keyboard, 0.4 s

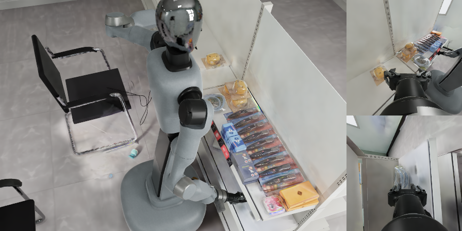R 430 1664 785, 85 50 13, -50 86 -4, 36. L 128 1220 1550, 66 67 -34, -46 1 -89, 102. Camera 1432, 0 76 65, 100 0 0

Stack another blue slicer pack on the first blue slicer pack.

R> d20 f16 i1 e1 x1
